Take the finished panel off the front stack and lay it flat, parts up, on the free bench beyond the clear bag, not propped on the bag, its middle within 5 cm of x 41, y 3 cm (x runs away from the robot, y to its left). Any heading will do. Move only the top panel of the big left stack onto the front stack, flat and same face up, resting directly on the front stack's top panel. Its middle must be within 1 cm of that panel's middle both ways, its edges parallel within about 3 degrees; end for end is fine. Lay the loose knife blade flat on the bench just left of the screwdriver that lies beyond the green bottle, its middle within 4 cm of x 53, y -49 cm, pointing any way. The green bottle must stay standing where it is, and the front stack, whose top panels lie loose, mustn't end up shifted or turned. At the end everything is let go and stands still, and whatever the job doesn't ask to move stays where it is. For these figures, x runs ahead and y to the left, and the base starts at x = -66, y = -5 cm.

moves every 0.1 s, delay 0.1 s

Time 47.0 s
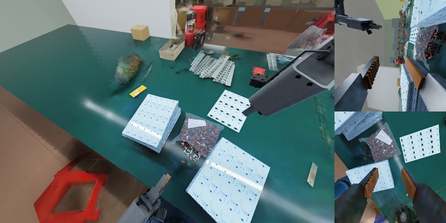C555 R547563296490598515583500556036 L489590259565484575511599512040 E508556

B507502508
hold
hold
hold
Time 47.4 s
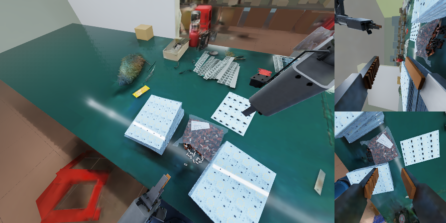C555 R550565292490598515583500555036 L491593256565484574511599512040 E508556

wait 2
R503501501500501500500
R510503502499504500500
R521506503499508501500
R531510503499512502500
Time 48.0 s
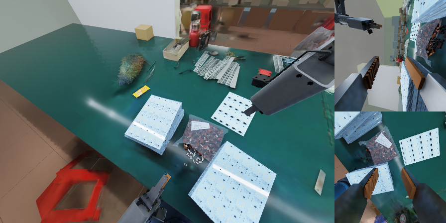C555 R556567293490598514588502548036 L491593256565484574511599512040 E508556

R539513503498515503500
R547517501497518503500
R553522497497521503500
R557526493497522502500
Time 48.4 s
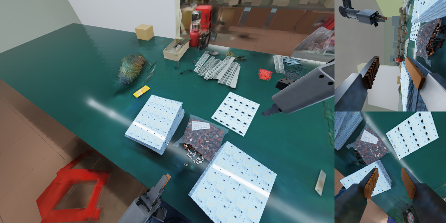C555 R574574293490599513597507525036 L491593256565484574511599512040 E508556

R559529488496524502500
R559531481496525502500
R559532475496526501500
R556532470495526501500
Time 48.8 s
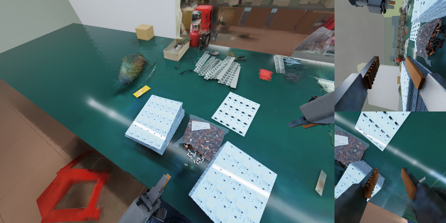C555 R599587285492599511599509487036 L491593256565484574511599512040 E508556

R552532465495525501500
R547530462496525500500
R540528460496523499500
R535525460495521498500
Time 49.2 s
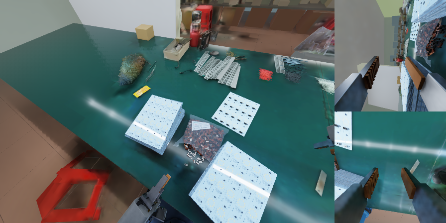C555 R619601269495600506587507452036 L491593256565484574511599512040 E508556

R529521463496519498500
R522517466497516498500
R517513472497513499500
R512509479498510499500
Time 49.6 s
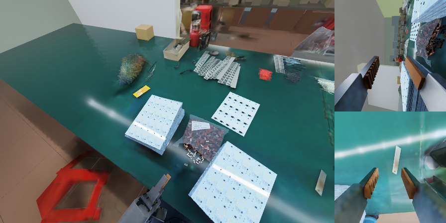C555 R629608254499600501573502432036 L491593256565484574511599512040 E508556

R506505488499506499500
R502502496
hold
hold
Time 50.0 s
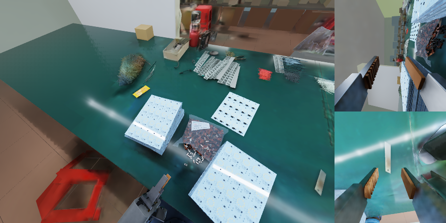C555 R629612255500600500570500428036 L491595259565484575511599512040 E508556

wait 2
R500511503
R499537506
R498556504
R497547499
R498520498
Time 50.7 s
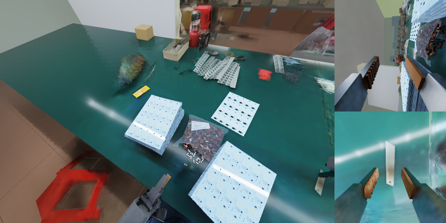C555 R628630257500600501570501428036 L491595259565484575511599512040 E508556

R499503500
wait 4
R500501500
hold
hold
hold
R500503500
R500503500
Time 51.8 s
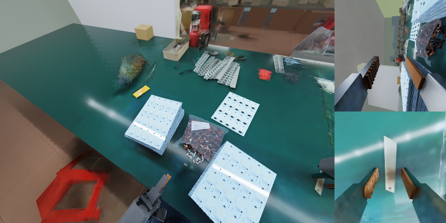C555 R628632257500600500570500429036 L491595259565484574511599512040 E508556

R500502500500500500464
R500502500500500500464
R500501500500500500485
R500500500500500500485
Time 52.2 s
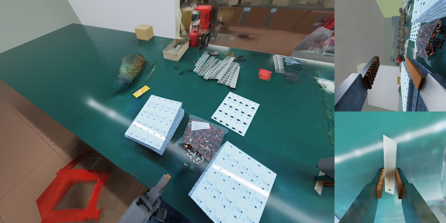C555 R628632257500600500570500429016 L491595259565484574511599512040 E508556

R500500500500500500485
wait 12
R500485500
R500470500
R509460505
R518456509
R511474507
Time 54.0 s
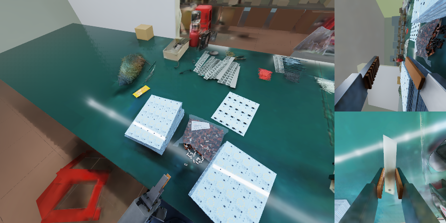C555 R632617258500600500570500428016 L491595259565484574511599512040 E508556

R503493503
hold
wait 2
R501500502
R507500507501500500490
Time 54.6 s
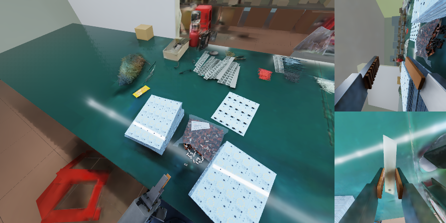C555 R633615259500600501570500428016 L491595259565484574511599512040 E508556

R515501515502501500490
R522502522503501501490
R528502526504500500490
R534503529504501499490
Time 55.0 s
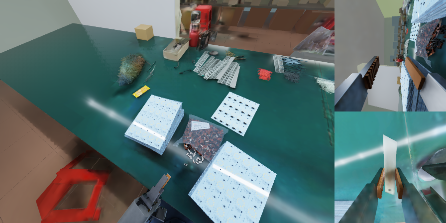C555 R642615268500600505569504428016 L491595259565484574511599512040 E508556

R540504532504501499490
R544504532505501498490
R548504530505502497490
R549504527504501496490
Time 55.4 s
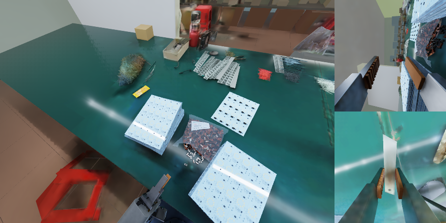C555 R662617281503599512568507427016 L491595259565484574511599512040 E508556

R552505524504501495490
R552505520504502495490
R549504516503502495490
R546504512502501494490
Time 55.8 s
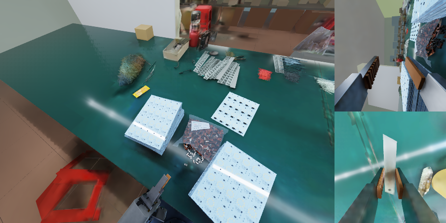C555 R685619290511598517568506426016 L491595259565484574511599512040 E508556

R542503507501501494490
R535502504501501495490
R528502503501501496490
R520502501500500497490
